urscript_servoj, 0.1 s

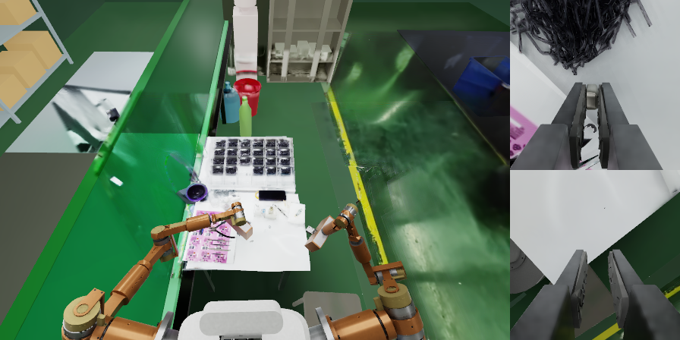R joints 126 -70 -92 -114 51 124 -5, 390 -305 123, 17 20 -96, 76 -65 0, 12. L joints 24 97 -25 -66 -59 91 -31, 480 41 15, 1 0 -100, -71 -71 0, 6. Camera -77 -18 1234, 63 -2 -78, -3 -100 1
servoj([2.2018, -1.2282, -1.6000, -1.9906, 0.8895, 2.1663, -0.0825]) # right
rq_move(218) # right
servoj([0.4185, 1.6844, -0.4396, -1.1470, -1.0243, 1.5827, -0.5437]) # left
rq_move(238) # left

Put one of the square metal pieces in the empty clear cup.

rq_move(223) # right
servoj([0.4100, 1.6803, -0.4410, -1.1560, -1.0329, 1.5924, -0.5503]) # left
rq_move(255) # left
